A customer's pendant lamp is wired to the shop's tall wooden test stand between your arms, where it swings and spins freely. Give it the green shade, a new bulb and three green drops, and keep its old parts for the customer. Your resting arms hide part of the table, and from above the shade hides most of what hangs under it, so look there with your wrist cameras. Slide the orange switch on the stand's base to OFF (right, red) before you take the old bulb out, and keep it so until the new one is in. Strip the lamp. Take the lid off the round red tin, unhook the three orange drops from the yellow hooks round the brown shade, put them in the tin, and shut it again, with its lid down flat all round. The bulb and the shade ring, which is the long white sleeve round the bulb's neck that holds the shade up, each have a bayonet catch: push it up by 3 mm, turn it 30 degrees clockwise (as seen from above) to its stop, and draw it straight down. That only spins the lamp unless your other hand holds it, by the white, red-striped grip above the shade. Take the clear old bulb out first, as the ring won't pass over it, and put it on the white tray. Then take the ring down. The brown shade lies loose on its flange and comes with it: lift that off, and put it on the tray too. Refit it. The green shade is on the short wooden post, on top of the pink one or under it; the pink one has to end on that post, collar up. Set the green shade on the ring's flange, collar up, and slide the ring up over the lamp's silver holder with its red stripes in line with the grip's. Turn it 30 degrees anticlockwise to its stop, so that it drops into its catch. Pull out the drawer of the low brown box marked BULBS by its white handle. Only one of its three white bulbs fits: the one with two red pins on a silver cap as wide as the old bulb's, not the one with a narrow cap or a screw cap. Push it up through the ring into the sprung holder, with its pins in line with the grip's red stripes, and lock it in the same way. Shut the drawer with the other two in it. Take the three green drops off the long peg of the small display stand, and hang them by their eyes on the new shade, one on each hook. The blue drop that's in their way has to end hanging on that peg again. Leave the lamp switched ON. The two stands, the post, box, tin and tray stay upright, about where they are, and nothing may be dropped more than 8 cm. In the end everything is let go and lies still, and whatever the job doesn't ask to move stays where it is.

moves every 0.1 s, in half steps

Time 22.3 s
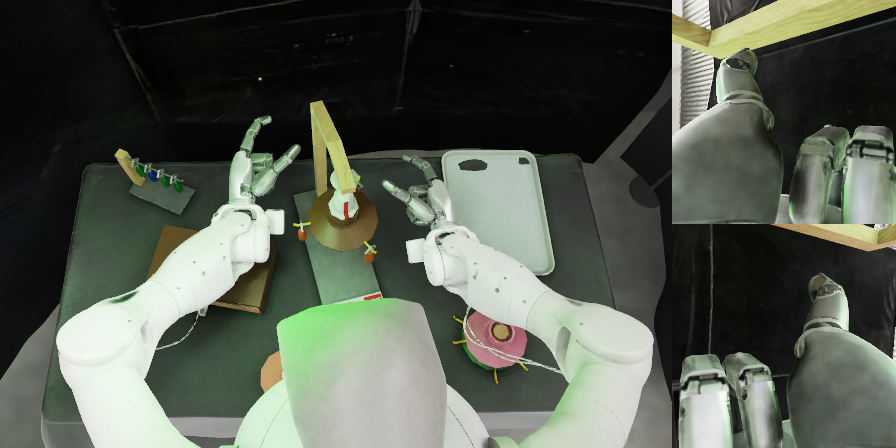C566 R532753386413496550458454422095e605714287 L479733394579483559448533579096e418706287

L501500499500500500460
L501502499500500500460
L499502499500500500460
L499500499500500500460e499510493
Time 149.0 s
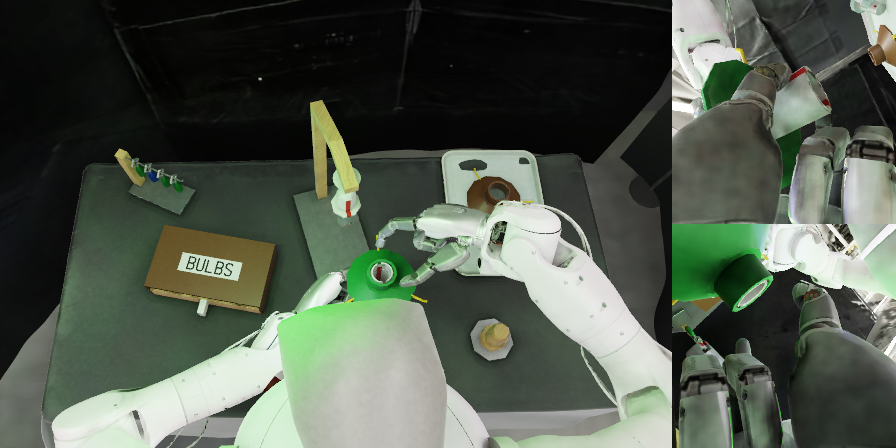C566 R529725328434565463546496411067e625711264 L524754324598518508490516598040e413727258

R527528510500512497500e505508475
R552554515499522493500e510512453
R571572514496526490500e512510442
R576576508496526487500e514506441
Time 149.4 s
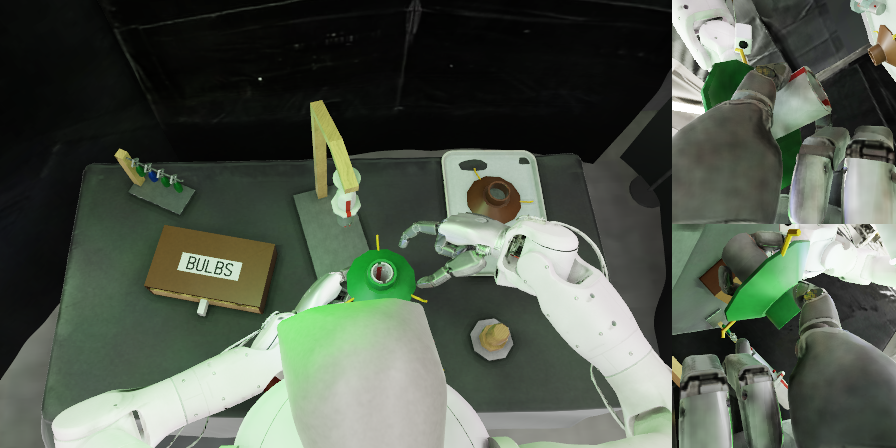C566 R541736331432569473531493405067e626713255 L524754324598518508490516598040e413727258

R568564502498522487500e511500449
R544542498499514490500e507496467
R518518498499504496500e503498489
R503502500
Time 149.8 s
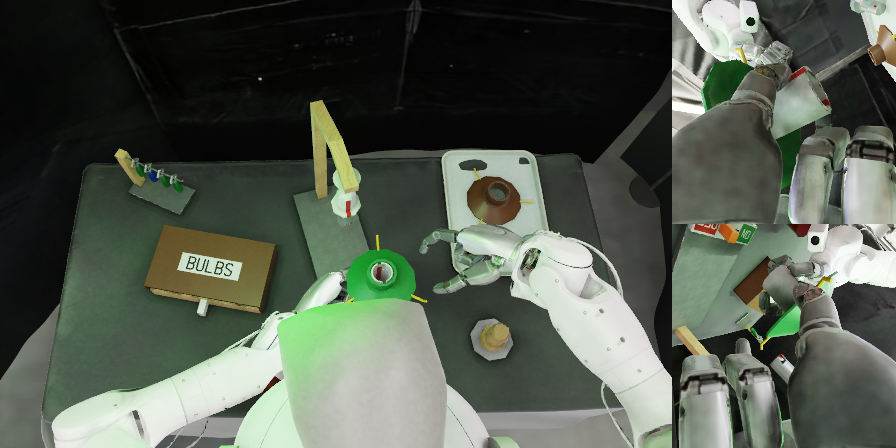C566 R548744331434572478523491403067e628712249 L524754324598518508490516598040e413727258

hold
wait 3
R500508497e499502496
R494526489501504499500e497510486
R490548479503506500500e493518470
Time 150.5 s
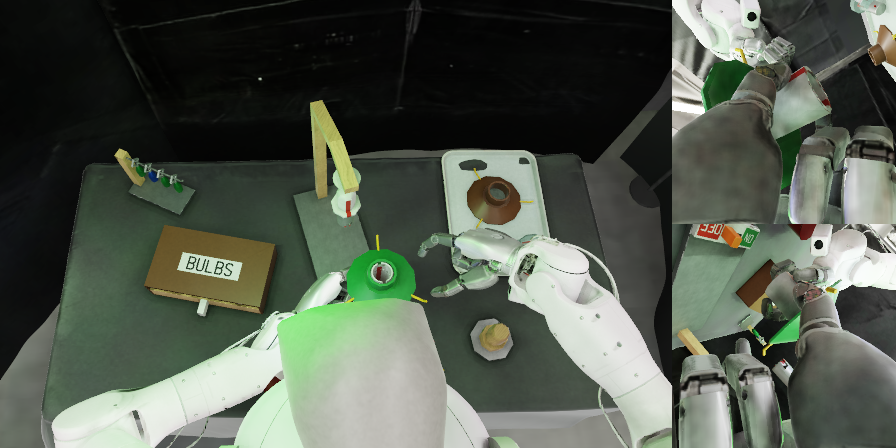C566 R547747330434573480521492403067e627714246 L524754324598518508490516598040e413727258

R487568465503508500500e490524456
R486576452504510499500e488524444
R488578444504510499500e487522434
R493574439507512499500e485516427
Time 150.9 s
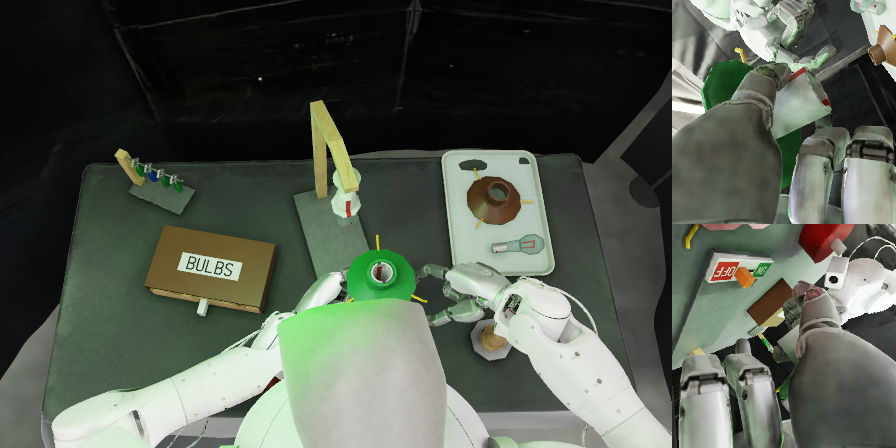C566 R545763320434574488513496401067e625718234 L524754324598518508490516598040e413727258

R497566435507512499500e485506424
R500554435506512497500e487498428
R502542441504510496500e488494438
R504530453503506497500e491492452
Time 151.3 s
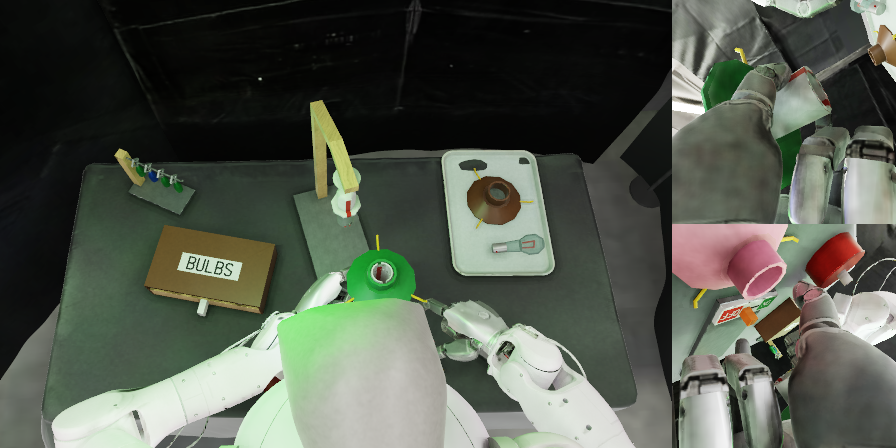C566 R545774307435576496506500400067e622718221 L524754324598518508490516598040e413727258

R503518472501504499500e494494472
R501506490e499498490
hold
hold
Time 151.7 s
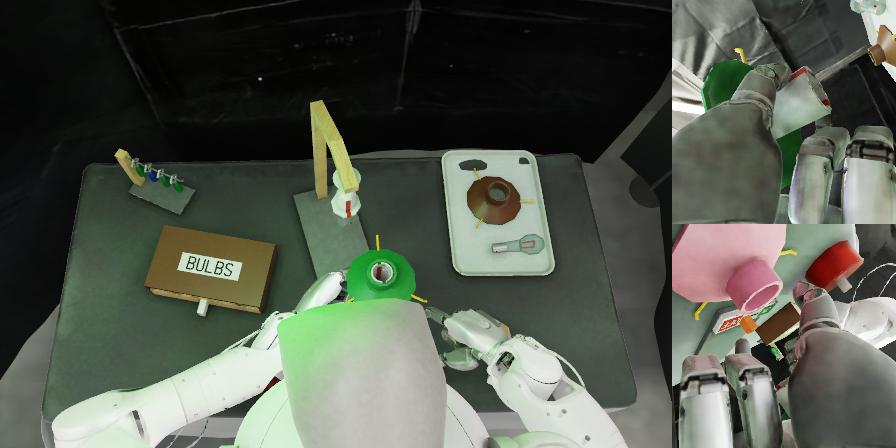C566 R545775305435576497504500400067e621718218 L524754324598518508490516598040e413727258

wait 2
R492520500e492514503
R472554500e476538510
R463556500e472542512
R479524502e486520506
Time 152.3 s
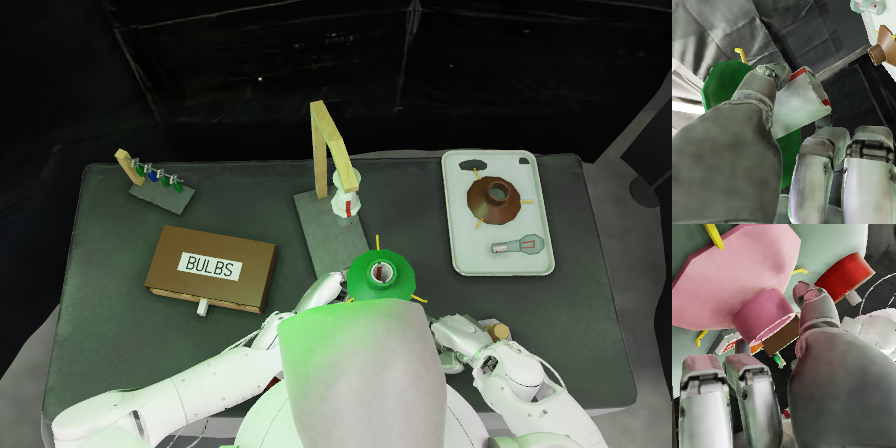C566 R540784305436576497504500400067e618724219 L524754324598518508490516598040e413727258

R496504501
hold
hold
hold
R500500500500500500466
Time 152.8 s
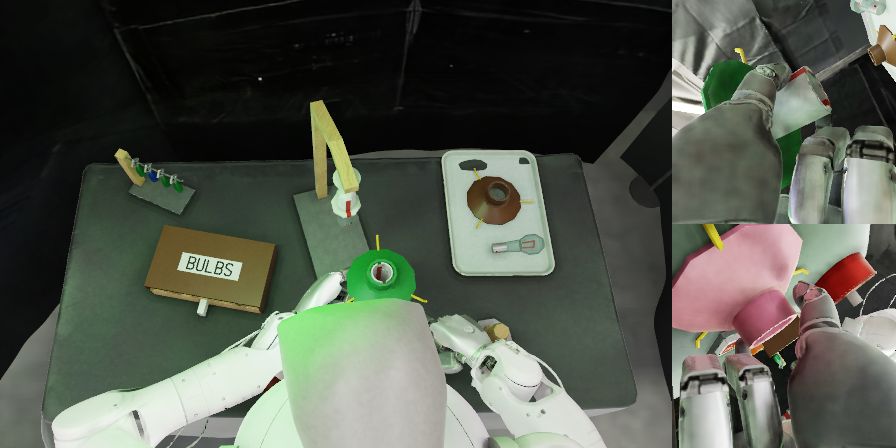C566 R540784305435576498504500400058e618724219 L524754324598518508490516598040e413727258

R500500500500500500466
R500500500500500500489
R500500500500500500490
R500500500500500500490
hold
R500480500
R500460500
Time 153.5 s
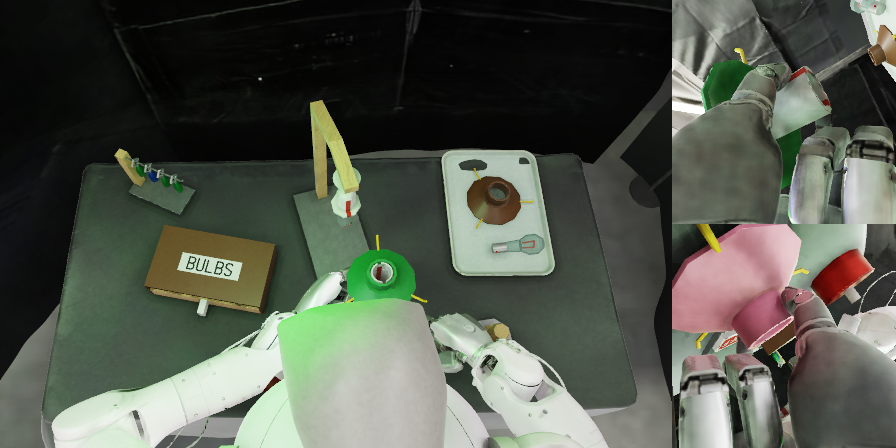C566 R540781305435576498504501400048e618723219 L524754324598518508490516598040e413727258

R500444500
R501436499
R500462497
R499492499
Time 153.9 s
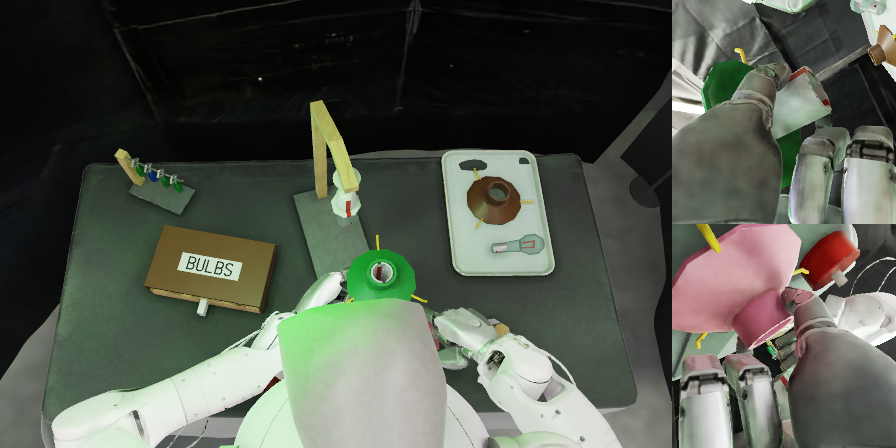C566 R540772305435576498504501400048e621719219 L524754324598518508490516598040e413727258

hold
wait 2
R507498501501500499490e501498499
R526490508501498496490e503492494
R547482512503494491490e504488490
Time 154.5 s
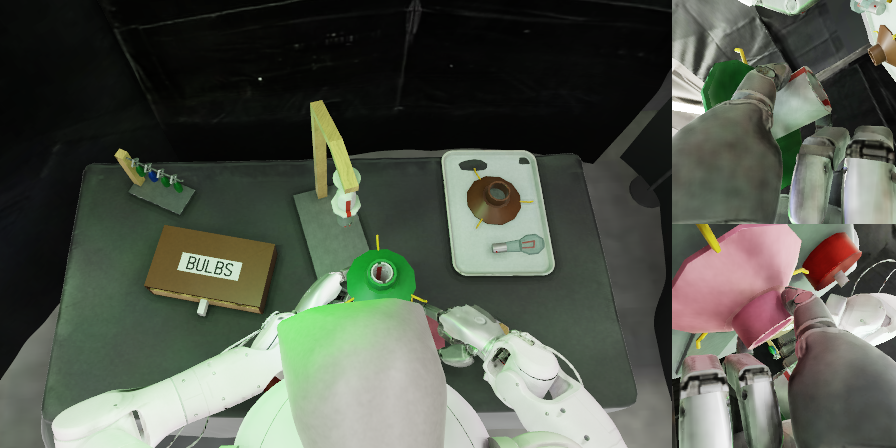C566 R544770306438578498506501400048e622718218 L524754324598518508490516598040e413727258

R564474512506492489490e506484486
R574468511504492487490e507480484
R575466509501492487490e508478486
R565466502500492489490e506480489
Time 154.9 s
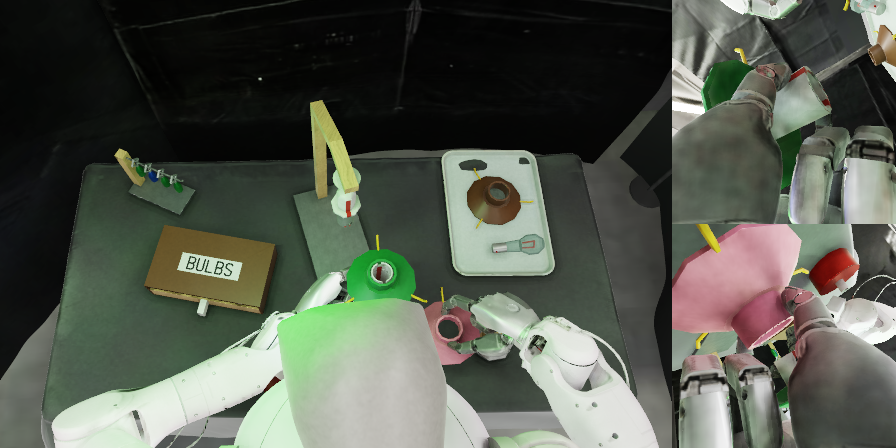C566 R560764308445584496512503401048e623714215 L524754324598518508490516598040e413727258

R552472498501494490490e504484490
R533482498500496494490e503490494
R511494500e501498499
hold
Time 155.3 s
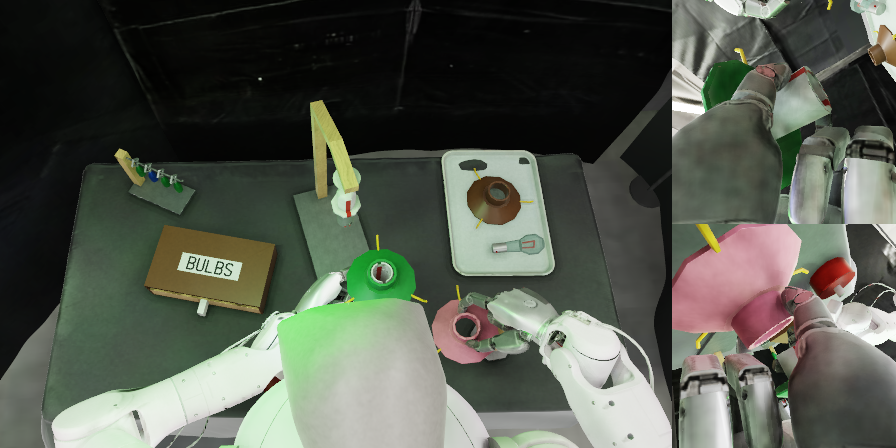C566 R566761308448586495514502401048e623712213 L524754324598518508490516598040e413727258

hold
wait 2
R538502504497510509490e491504483
R615502503493530527490e473508456
R632500498493536530490e470506451
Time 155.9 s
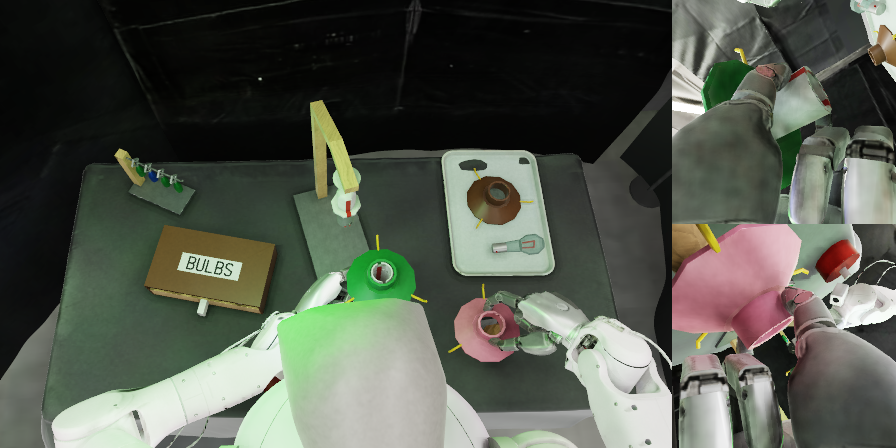C566 R580760309438579500501500400048e621713209 L524754324598518508490516598040e413727258

R566500495497520514490e483502475
R514500497
hold
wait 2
R497520503e510494510
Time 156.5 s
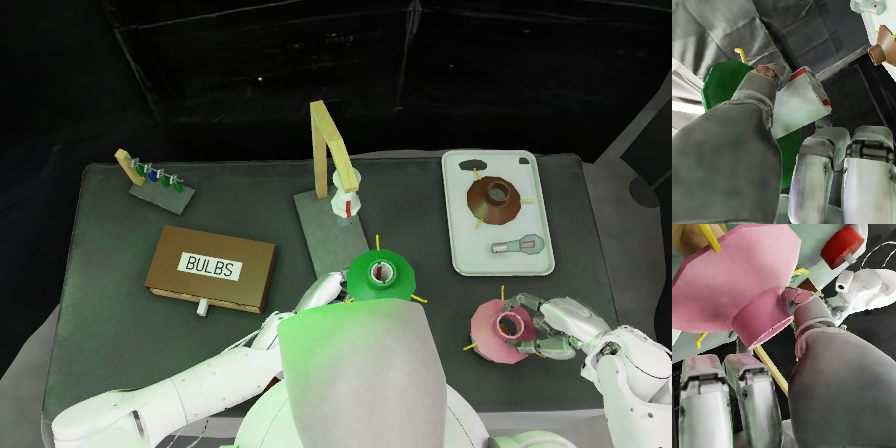C566 R585761308435576503495500400048e619713207 L524754324598518508490516598040e413727258

R499560504e524484527
R503568500e526482528
R501534499e513490515
R500506500
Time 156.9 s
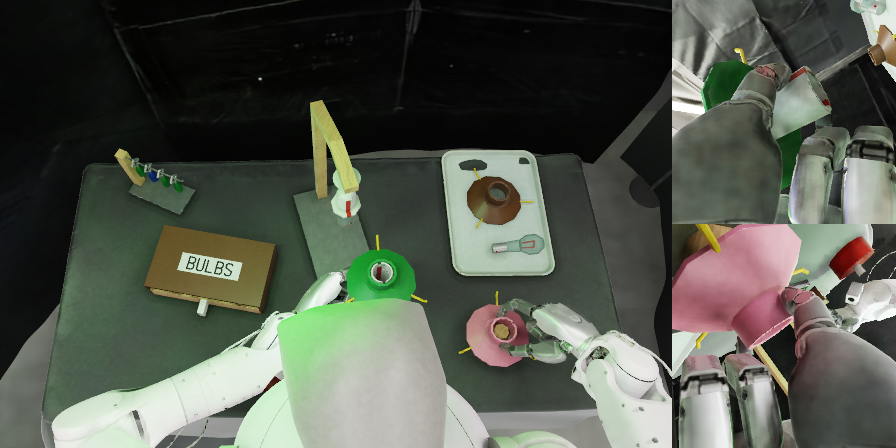C566 R585771309435576503495499400048e623710211 L524754324598518508490516598040e413727258

hold
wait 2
R499512501e506500508
R496540504501500501490e514496525
R500560503e520494539
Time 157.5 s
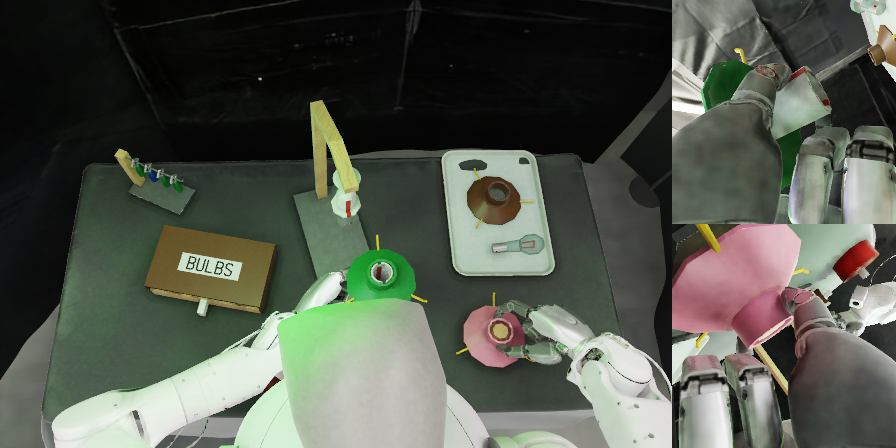C566 R585777309435576503495500400048e625710213 L524754324598518508490516598040e413727258

R506546500e517494531
R503518500e507496513
hold
hold
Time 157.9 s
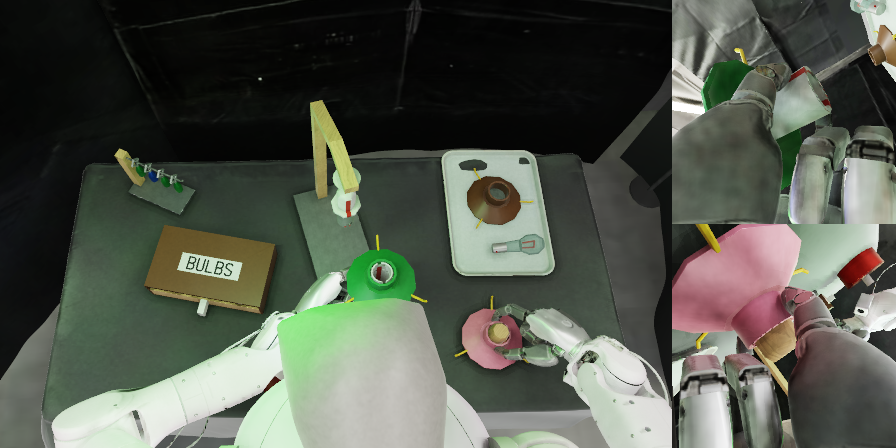C566 R585781309435576503495500400048e626709217 L524754324598518508490516598040e413727258

hold
hold
R500500500499500499525
R500500500499500499525
R500500500500500500515
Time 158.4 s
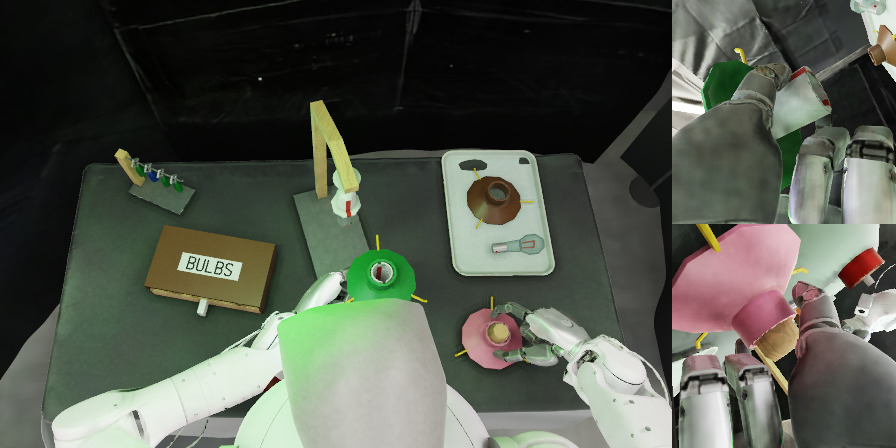C566 R585781309435576503495500400066e626709217 L524754324598518508490516598040e413727258

hold
hold
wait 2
R513482498
R524464498
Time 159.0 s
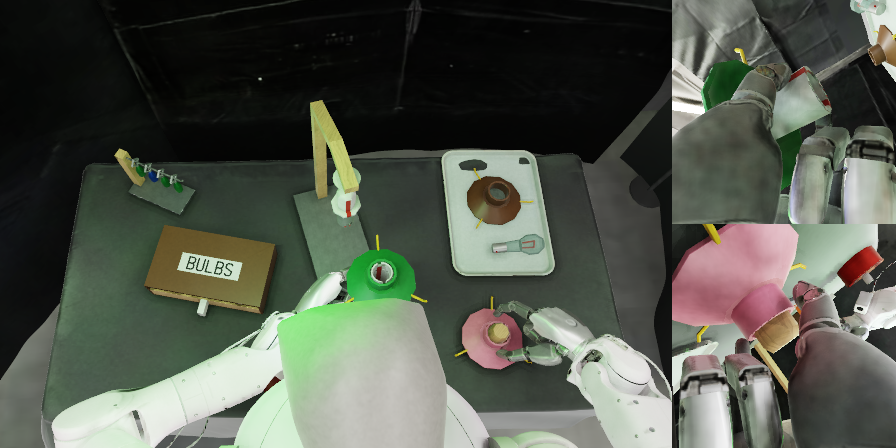C566 R587778309435576503495500400067e627707216 L524754324598518508490516598040e413727258

R533450498
R538442498
R524466498e507476493
R506494497e506486503
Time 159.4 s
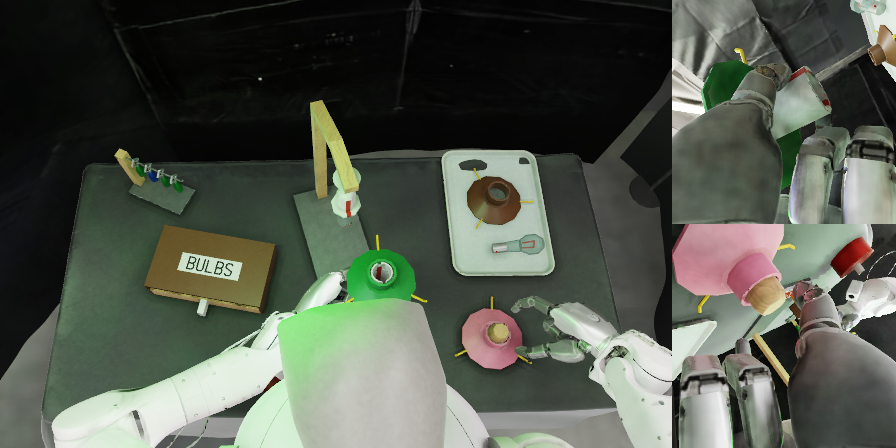C566 R593770309435576503495500400067e628703214 L524754324598518508490516598040e413727258

hold
hold
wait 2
R493496507500500503500e500504503
R476486521502504513500e496520507
